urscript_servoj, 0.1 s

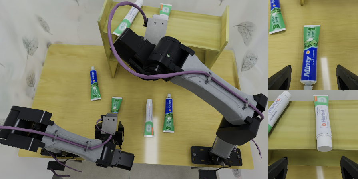R joints 63 104 123 -80 53 56, 293 -29 387, 84 -10 -53, -13 -99 -2, 69. L joints -100 87 36 -51 -53 -103, 102 118 89, 80 -2 -59, -4 -100 -2, 58. Camera -102 2 893, 41 4 -91, 5 -100 -2
servoj([1.0963, 1.8225, 2.1484, -1.3921, 0.9164, 0.9823]) # right
rq_move(60) # right
servoj([-1.7428, 1.5173, 0.6328, -0.8855, -0.9176, -1.7948]) # left
rq_move(89) # left

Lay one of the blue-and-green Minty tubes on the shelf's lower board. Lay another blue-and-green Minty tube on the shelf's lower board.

servoj([1.2054, 1.7460, 1.9929, -1.5153, 0.9562, 1.1999]) # right
rq_move(57) # right
servoj([-1.7613, 1.6288, 0.5915, -0.8265, -0.9580, -1.9221]) # left
rq_move(88) # left
